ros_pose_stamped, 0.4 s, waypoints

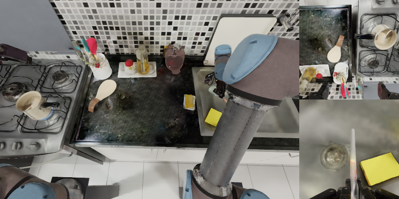R 556 -450 118, -31 -27 -91, -66 76 0, 13. L 376 385 603, 45 -1 -89, 3 100 1, 88. Camera 64 -28 944, 48 2 -88, 3 -100 -1
right_pose: {position: {x: 0.5564, y: -0.4504, z: 0.1183}, orientation: {x: 0.341, y: -0.916, z: 0.076, w: 0.197}}
right_gripper: {position: 0.0125}
left_pose: {position: {x: 0.3759, y: 0.3851, z: 0.6029}, orientation: {x: 0.014, y: 0.972, z: 0.000, w: 0.234}}
left_gripper: {position: 0.0875}

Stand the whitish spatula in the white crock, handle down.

right_pose: {position: {x: 0.5266, y: -0.3742, z: 0.2981}, orientation: {x: 0.366, y: -0.927, z: 0.041, w: 0.072}}
right_gripper: {position: 0.0003}
left_gripper: {position: 0.0876}
